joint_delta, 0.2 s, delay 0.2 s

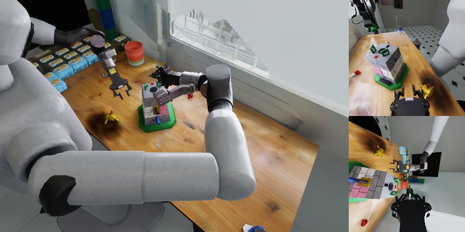R joints 83 44 -94 -81 -12 -60 3, 419 5 266, -15 95 -28, 4 29 96, 6. L joints -87 67 112 -96 -49 -6 -59, 341 156 110, -14 -76 -64, -98 18 1, 29. Camera 49 -447 735, 45 43 -78, 69 -73 0

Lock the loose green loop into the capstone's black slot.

R550488520462403479539494 L500500500500500500500501
